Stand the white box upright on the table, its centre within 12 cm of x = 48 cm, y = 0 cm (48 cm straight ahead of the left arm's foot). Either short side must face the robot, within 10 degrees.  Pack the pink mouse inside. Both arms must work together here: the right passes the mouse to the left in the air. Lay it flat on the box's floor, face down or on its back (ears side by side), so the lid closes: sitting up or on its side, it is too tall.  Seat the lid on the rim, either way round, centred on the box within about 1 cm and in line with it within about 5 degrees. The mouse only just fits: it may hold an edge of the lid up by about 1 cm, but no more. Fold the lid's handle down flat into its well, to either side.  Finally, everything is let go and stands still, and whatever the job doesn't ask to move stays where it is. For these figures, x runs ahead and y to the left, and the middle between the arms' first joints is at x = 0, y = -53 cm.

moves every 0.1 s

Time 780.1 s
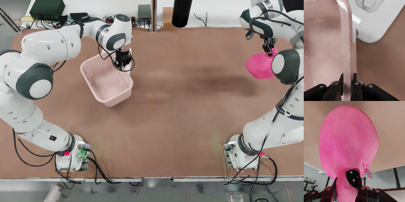C566 R680714423549572451561512578034e638631344 L452736411484598488584520551014e393627332

R449490494500513502490 L451494496501508501490
R448491495500513502490 L449494496501509501490
R446492495500514502490 L447494496501509502490
R441492493499515503490 L444494497501510502490
R449492496499513502490 L451494497502508502490
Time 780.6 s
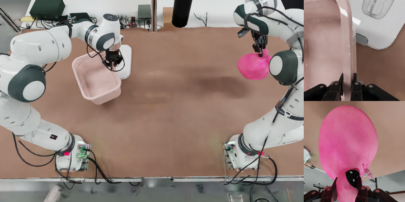C566 R665713420542573447571510570033e636631344 L438736413483598489589520542014e388624327

R447492496499513502490 L449493497502509502490
R445493496499513502490 L447493497502510502490
R440493495498514503490 L443494498502511503490
R448493496498512502490 L450494497502509503490
R447492496498512502490 L449494497502509503490
